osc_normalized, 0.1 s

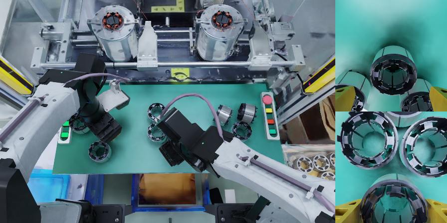R 202 -24 53, 27 20 -94, 61 -80 0, 59. L 259 193 76, 0 0 -100, -71 -71 0, 76. Camera 52 6 722, 35 0 -94, -1 -100 0

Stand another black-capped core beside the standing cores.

[0.009, 0.002, -0.022, 0.000, 0.005, 0.000, 0.63, -0.001, 0.000, -0.051, -0.001, -0.001, -0.005, -0.61]
